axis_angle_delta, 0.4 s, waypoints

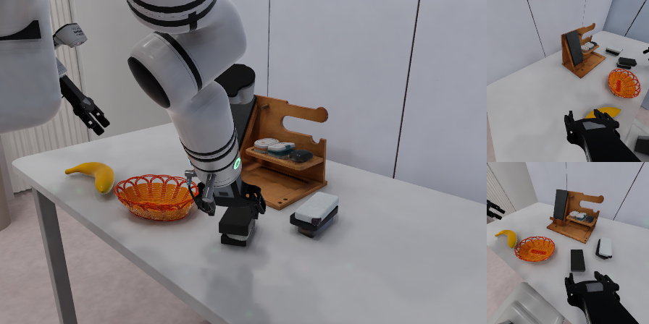R 232 -240 91, 54 35 -77, 55 -84 0, 61. L 293 252 119, 44 -37 -82, -65 -76 0, 61. Camera -152 -612 371, 69 63 -35, 67 -74 0

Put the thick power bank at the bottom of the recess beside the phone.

right position: 3.3 2.7 -4.5; rotation: 0.99 -0.09 0.11 0.4; gripper: 6.2
left position: 0.0 0.0 0.0; gripper: 6.2
